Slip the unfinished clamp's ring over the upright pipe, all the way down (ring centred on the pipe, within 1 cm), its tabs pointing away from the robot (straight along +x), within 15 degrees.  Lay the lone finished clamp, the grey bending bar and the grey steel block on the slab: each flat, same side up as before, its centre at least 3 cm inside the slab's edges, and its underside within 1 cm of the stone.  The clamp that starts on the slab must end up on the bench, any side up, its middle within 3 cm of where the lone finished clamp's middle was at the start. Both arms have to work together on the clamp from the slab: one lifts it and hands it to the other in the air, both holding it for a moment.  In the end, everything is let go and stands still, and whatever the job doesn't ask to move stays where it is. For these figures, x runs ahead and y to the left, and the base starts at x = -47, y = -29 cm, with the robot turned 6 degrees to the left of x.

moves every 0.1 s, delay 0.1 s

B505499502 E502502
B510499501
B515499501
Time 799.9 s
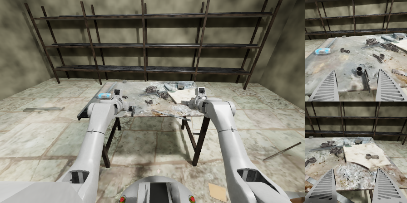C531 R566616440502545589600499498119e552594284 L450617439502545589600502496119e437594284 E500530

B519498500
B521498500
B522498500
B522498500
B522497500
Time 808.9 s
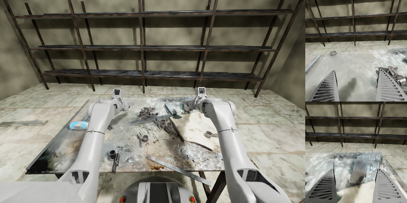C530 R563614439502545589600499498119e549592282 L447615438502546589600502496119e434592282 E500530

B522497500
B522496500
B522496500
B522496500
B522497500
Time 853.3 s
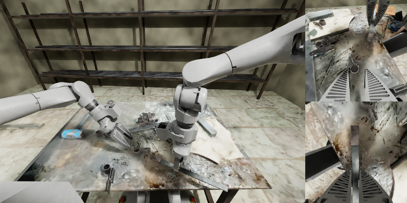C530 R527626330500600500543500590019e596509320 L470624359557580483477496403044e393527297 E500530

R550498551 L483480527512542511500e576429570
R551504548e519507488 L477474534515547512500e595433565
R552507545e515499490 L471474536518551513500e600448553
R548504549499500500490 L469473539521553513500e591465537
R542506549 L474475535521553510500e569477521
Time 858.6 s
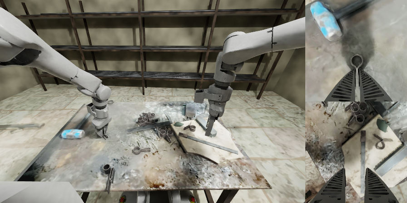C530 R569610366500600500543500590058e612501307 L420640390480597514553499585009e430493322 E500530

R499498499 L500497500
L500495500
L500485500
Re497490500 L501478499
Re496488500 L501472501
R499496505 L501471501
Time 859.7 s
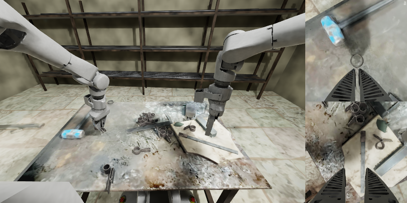C530 R569609366500600500543500590058e611498307 L419627390479597514553499585009e428484318 E500530

hold
hold
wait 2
L502499495500495499491
L504499491500490498491
L509497483499478497491
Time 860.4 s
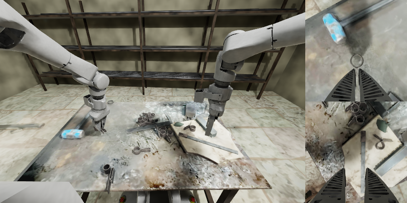C530 R569609366500600500543500590058e611497307 L420626388480597512549499587009e428484318 E500530

L513497475498469496491
L515496467499461495491
L516497461500456495491
L515495460501453495491
L513495460501453495491
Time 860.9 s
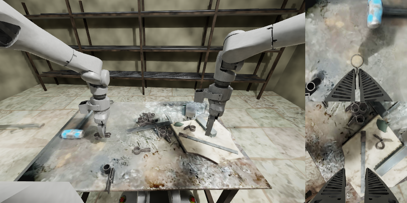C530 R569609366500600500543500590058e611497307 L431625372488599500487499599009e425482315 E500530

L512496459502453495491e469501485
L511499456503453496491e464503481
L514497456504451496491
L516495457505451496491e460498469
L511494463504460498491e468496473
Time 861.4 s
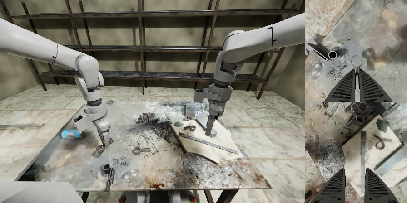C530 R569609365500600500543500590058e611497307 L440624356499600499426500567009e412482308 E500530

L512495463504458499491e468497469
L513498465505457499491e466501467
L510502475505467499491e473505474
L509503488505481499491
L504504497503492500491
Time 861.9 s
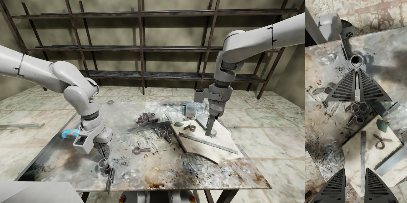C530 R569609365500600500543500590058e611497307 L446625341500600506401499514009e399483297 E500530

L501504498
L499502499
L499502499
L498501499
L498501499
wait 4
L499501500
L500502500
L500504500
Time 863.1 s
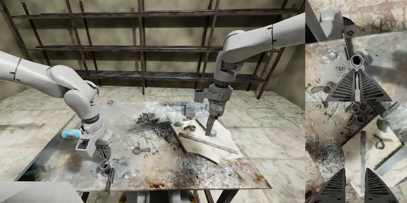C530 R569609365500600500543500590058e611497307 L446626340500600507400499509009e398484297 E500530

L500506501500499500492
L500506502499498500492
L501506503498499500492
L502505503496499500492
L501505502494500500492
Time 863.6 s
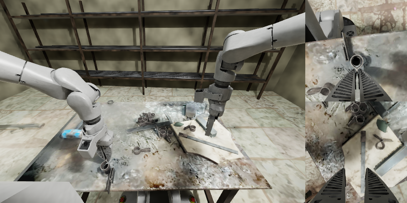C530 R569609365500600500543500590058e611497307 L446629341499600505400498508009e400485300 E500530

L500505502491500501492
L500506501489500501492
L500507501488501501492
L500508501487501501492
L500510500489501501492
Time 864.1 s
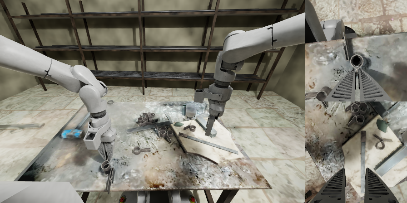C530 R569609365500600500543500590059e611497307 L446631342498599488400499508009e411487310 E500530

L500511500490500501492
L501513499493500501492
L501514499496501501492
L501513499
L501512499
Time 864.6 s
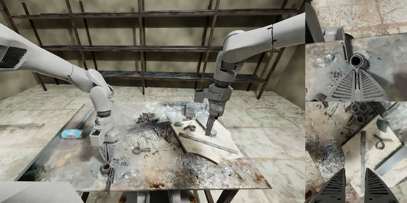C530 R569609365500600500543500590059e611497307 L446637342496597477400498508009e421494319 E500530

L501509499
L501506500
L500503501
hold
hold
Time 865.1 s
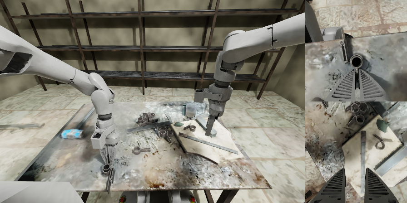C530 R569609365500600500543500590059e611497307 L446640342496597476400498508009e422496320 E500530

hold
L500500501500500500522
L501500501500500500522
L501499500500500500518
hold
hold
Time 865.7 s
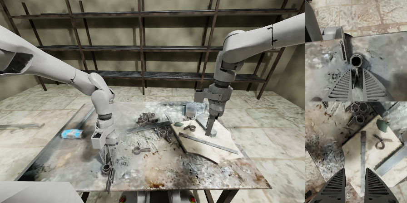C530 R569609365500600500543500590059e611497307 L446640342496597476400498509028e422496320 E500530

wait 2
L501495500
L500492500
L499482500
L498474501
L494461509502500499531
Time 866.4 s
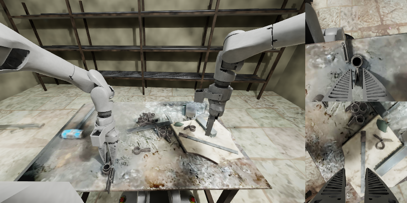C530 R569609365500600500543500590059e611497307 L447635342496597476400498508028e421493319 E500530

L490453516504500499531
L487451523507500500518
L486453526508500500500
L489464520506500499500
L492475514504499499500
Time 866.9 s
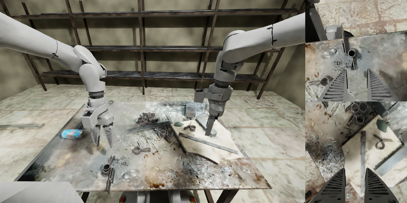C530 R569609365500600500543500590059e611497307 L442615350497599484400499509058e417481312 E500530

L495488508
L497496504
hold
hold
hold
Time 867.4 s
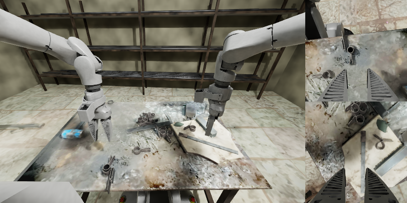C530 R569609365500600500543500590059e611497307 L440610353498599486400499508058e416479309 E500530

hold
hold
hold
hold
hold
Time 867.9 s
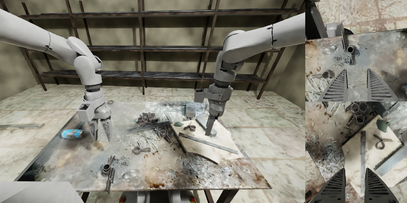C530 R569609365500600500543500590059e611497307 L440610353498599486400499508058e416479309 E500530

hold
hold
hold
hold
hold
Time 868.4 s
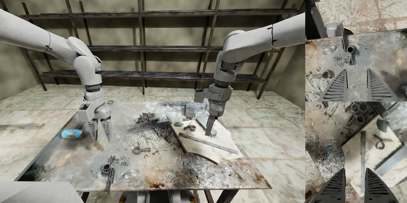C530 R569609365500600500543500590059e611497307 L440610353498599486400499508058e416479309 E500530

done
